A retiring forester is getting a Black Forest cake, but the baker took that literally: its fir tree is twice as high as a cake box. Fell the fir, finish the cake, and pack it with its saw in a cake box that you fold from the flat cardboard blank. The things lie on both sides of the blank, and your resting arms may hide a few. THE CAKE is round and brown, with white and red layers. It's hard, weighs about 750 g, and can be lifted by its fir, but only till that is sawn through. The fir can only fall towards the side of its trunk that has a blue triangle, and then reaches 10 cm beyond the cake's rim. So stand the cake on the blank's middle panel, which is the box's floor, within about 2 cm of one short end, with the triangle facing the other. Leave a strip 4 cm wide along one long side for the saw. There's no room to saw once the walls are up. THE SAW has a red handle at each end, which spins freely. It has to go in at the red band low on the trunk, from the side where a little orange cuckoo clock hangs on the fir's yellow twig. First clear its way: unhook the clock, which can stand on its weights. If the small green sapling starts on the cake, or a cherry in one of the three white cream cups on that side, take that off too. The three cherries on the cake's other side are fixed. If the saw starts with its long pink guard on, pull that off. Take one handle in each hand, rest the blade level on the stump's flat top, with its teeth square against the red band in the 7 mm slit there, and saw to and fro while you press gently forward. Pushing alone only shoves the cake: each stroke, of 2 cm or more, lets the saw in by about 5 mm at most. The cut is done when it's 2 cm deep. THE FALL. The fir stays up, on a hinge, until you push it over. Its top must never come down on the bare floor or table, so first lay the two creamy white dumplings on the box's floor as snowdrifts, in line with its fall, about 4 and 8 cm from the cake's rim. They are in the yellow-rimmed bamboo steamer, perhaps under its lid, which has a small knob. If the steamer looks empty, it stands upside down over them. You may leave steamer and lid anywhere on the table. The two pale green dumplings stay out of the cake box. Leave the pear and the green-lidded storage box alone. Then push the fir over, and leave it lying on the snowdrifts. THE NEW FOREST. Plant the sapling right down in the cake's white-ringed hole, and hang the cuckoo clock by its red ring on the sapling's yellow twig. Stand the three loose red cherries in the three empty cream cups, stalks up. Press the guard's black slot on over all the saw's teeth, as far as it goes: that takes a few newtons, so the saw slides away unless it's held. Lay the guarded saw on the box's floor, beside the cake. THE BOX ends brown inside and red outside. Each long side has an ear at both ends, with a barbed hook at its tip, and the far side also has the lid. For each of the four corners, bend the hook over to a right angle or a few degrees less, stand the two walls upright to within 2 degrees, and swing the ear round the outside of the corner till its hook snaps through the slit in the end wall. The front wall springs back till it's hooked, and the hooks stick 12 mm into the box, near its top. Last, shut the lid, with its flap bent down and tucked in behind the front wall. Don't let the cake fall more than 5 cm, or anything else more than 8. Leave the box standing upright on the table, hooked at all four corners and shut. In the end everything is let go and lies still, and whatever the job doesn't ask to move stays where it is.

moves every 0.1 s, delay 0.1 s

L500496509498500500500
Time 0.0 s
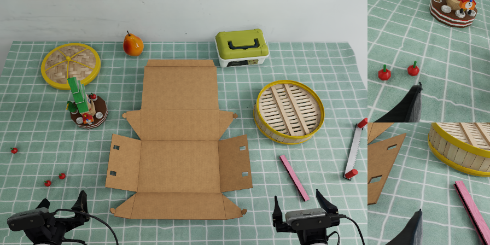C562 R577688297502540592597479507100 L425688296497541591597478513100

L499493517495500501500
L498485530494500501490
L498477539495500501490
L497476541496500501495
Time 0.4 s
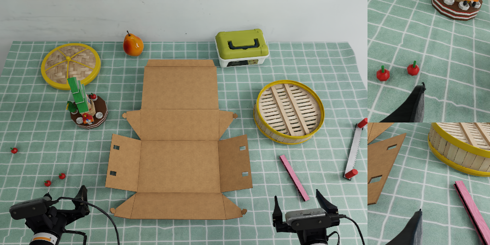C562 R577688297502540592597479507100 L425687301497550587597480515093

L498478543496500501493
L498481543495500502493
L498482545494500502500
L499486532496499501500
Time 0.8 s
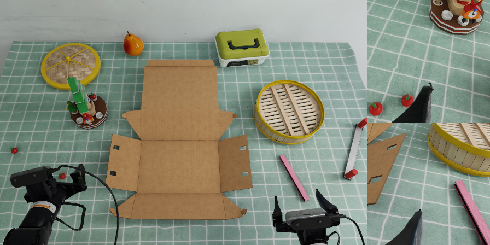C562 R577688297502540592597479507100 L425682315496557582597483517084

L500487532496499501493
L501489535494499501493
L500489541493499501500
L500492529495499500500
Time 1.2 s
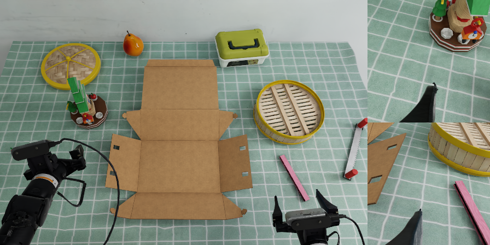C562 R577688297502540592597479507100 L424677326494561579597486519078

L501493529495499501493
L502493533494499502493
L502490541493498502500
L501493529495498501500
